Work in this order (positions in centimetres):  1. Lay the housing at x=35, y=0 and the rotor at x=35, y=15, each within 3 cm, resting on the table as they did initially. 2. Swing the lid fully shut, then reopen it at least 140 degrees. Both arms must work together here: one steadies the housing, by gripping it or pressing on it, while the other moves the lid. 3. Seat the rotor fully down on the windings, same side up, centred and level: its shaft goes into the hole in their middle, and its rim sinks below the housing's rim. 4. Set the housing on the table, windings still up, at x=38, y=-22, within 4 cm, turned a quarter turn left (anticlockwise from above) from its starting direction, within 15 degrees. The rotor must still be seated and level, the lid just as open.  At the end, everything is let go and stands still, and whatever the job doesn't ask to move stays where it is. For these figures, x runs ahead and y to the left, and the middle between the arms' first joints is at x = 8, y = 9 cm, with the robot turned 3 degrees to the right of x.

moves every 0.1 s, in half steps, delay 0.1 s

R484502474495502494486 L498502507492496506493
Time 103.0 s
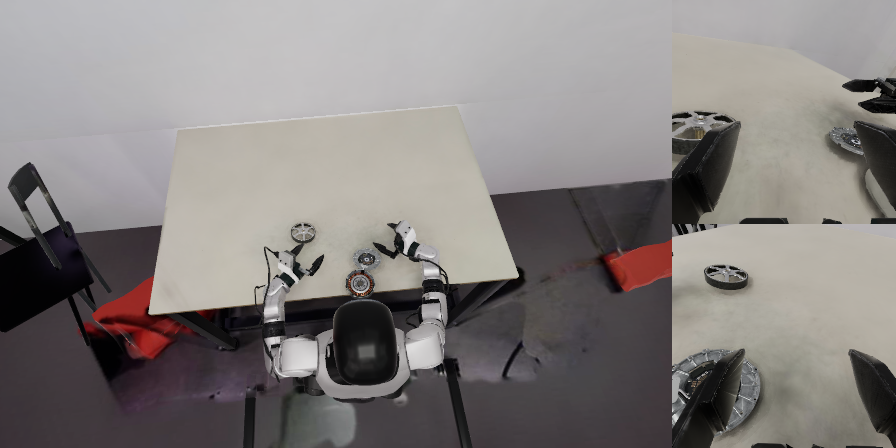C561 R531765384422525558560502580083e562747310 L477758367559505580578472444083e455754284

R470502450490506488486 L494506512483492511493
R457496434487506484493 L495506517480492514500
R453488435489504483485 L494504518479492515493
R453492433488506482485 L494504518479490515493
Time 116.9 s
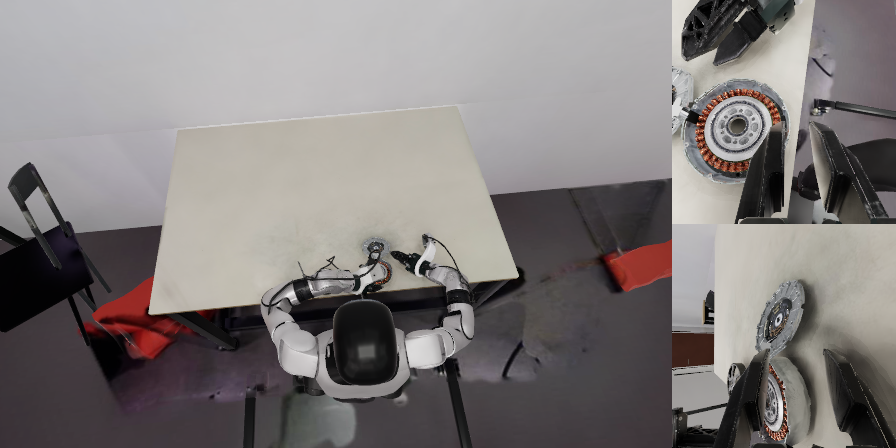C561 R541774369430544556553585500043e576741304 L530768341574565519526498403017e455734318

R492496512489500524500 L503516500
R493498511489500522500 L502516499
R493498508494500512500 L502512499
R494498505 L503506497
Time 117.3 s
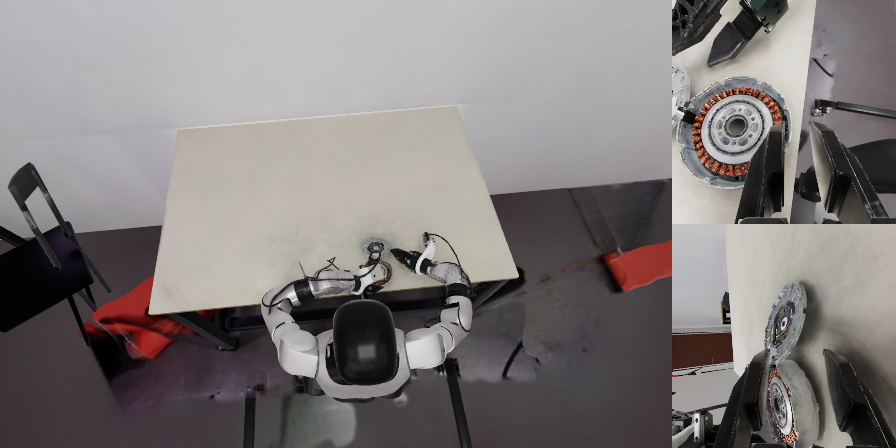C561 R541775370426541553544590493043e575740307 L530770342574565519526499403017e455735317

R494494505 L503504497
R495492507 L502504496
R495492507 L500504497
R495490507
R496492508
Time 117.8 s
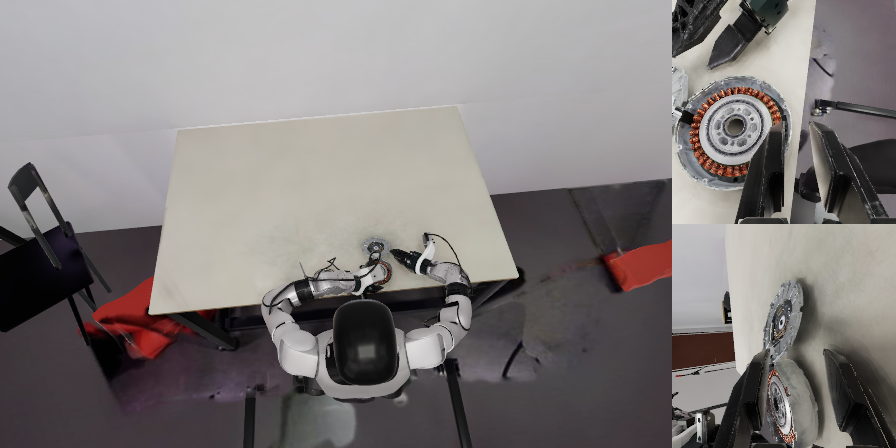C561 R541775370425540553543590493043e574740308 L531771341574565519525499403017e455735317

R498492507
R498494504
hold
hold
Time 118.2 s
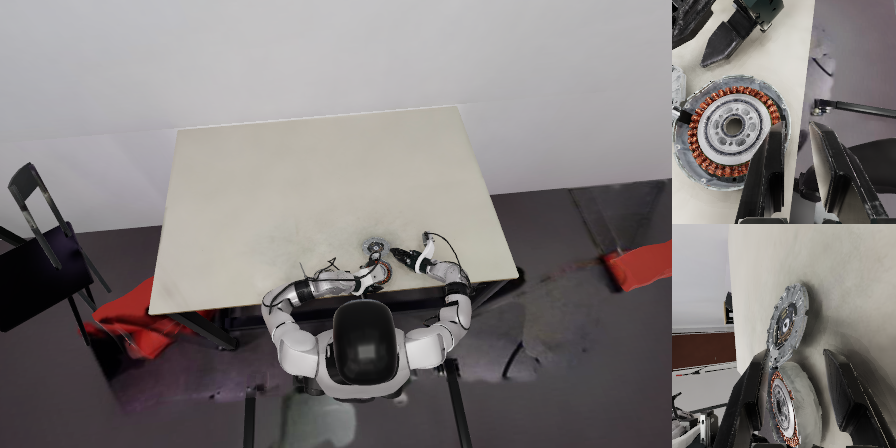C561 R540774371425539553543590494043e574740308 L530771341574565518525499403017e456736317

L508502507500498500500
L516506513500496500500
L513510516
L506512513501496502500
L500514510
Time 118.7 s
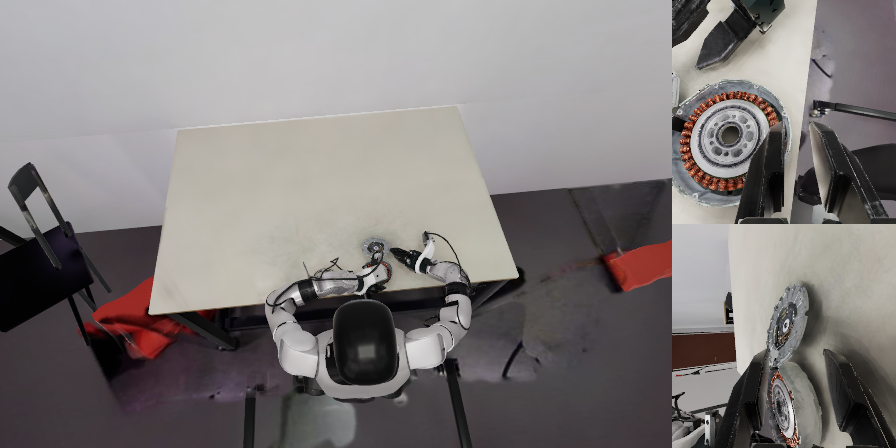C561 R540774371425539553543590494043e574740308 L532773343573565519527498404017e458736317

L501514504
L500510503
L501504502
hold
